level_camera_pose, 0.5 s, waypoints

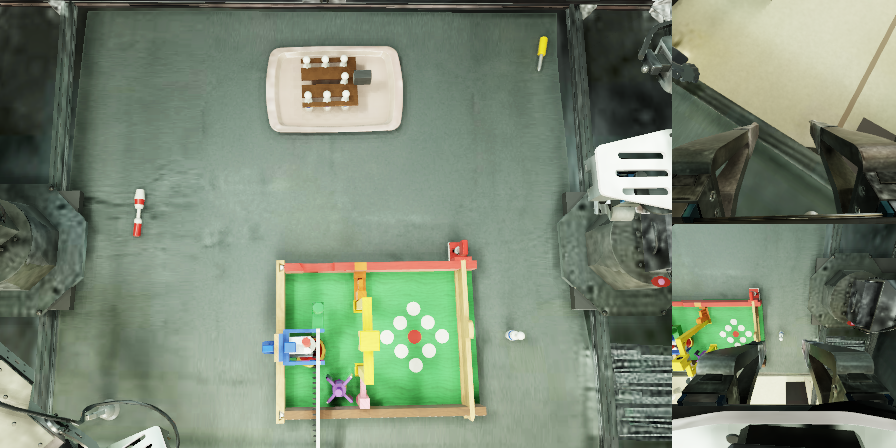R 293 520 117, 0 100 -1, 100 0 1, 35. L -222 748 -212, 28 84 -46, -84 -2 -54, 44. Camera 858, 2 98 18, 100 -2 0
R573630279500600499600500501035 L444687197528584454416498446044

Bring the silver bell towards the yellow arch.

R573630279500600499600500501036 L420699214500600501405500469044
